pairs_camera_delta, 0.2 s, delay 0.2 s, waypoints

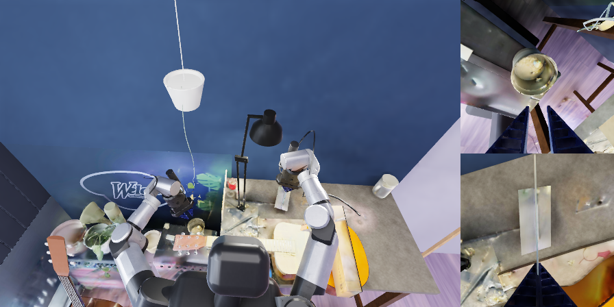R 282 185 1167, 5 52 85, 95 23 -19, 2. L -217 331 1235, 24 65 72, 81 -54 21, 24. Camera 1157, 3 -68 -73

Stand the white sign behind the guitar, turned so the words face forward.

R: position x=+5 y=+2 z=-6 rotation rx=-0.4 ry=+10.9 rz=+13.2 grip=-2 | L: position x=+1 y=+0 z=+0 rotation rx=-0.3 ry=+0.1 rz=+0.0 grip=-1
